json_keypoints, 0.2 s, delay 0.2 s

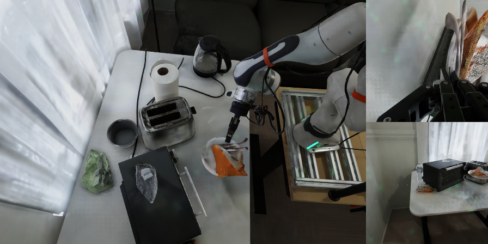R 420 109 170, 27 80 -54, 17 51 84, 6. Camera 597 503 1099, 2 -45 -89, -100 -7 1
{"arm": {"points": [387.6, 12.9, 234.6, 417.9, 102.3, 159.4, 422.2, 115.4, 181.2]}}

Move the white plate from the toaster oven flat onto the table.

{"arm": {"points": [388.2, -11.3, 170.2, 418.3, 78.5, 95.8, 421.8, 89.1, 112.8]}}
